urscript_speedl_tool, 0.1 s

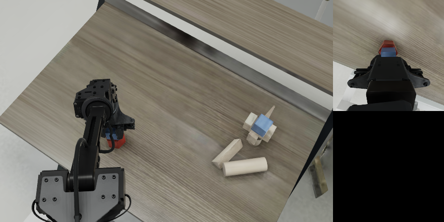R -112 797 363, 1 100 -2, 99 -1 -10, 27. Camera 867, 0 89 46, 100 0 0

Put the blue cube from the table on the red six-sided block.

speedl(in_tool([-0.002, 0.003, 0.003, 0.00, 0.00, 0.00]), a=5)
rq_move(255)
